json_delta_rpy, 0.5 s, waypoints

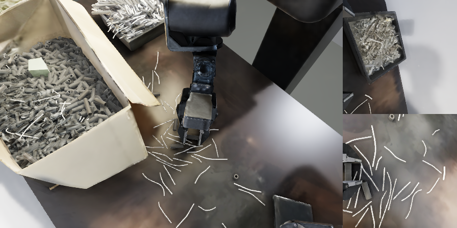R 254 33 20, 33 27 -90, 63 -78 0, 31. L 359 335 142, 79 -22 -58, -28 -96 -2, 107. Camera 458 180 620, -31 -34 -89, -75 67 0

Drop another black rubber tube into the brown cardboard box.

{"right": {"position": {"x": 39.9, "y": -50.2, "z": 157.3}, "rotation": {"roll": 4.7, "pitch": -6.4, "yaw": 15.5}, "grip": 0.00}}
